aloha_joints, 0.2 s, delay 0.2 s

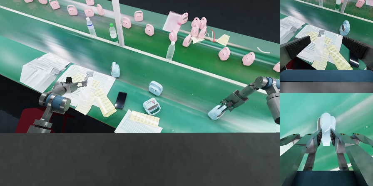R joints 130 -51 -116 -42 47 79 -141, 416 -589 113, 0 0 -100, 81 58 0, 23. L joints -80 -89 104 -107 15 52 -19, 563 409 263, 72 2 -69, 2 -100 -1, 93. Torso joints 236. Base. Camera 55 0 1015, 48 0 -88, 0 -100 0
[-1.395, -1.553, 1.807, -1.865, 0.266, 0.912, -0.325, 1.00, 2.269, -0.883, -2.017, -0.728, 0.823, 1.373, -2.456, 0.25, 0.236, 0.000, 0.000, 0.000]

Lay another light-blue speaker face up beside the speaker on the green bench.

[-1.395, -1.553, 1.807, -1.865, 0.266, 0.912, -0.325, 1.00, 2.257, -0.869, -1.994, -0.844, 0.799, 1.458, -2.284, 0.00, 0.237, 0.000, 0.000, 0.000]
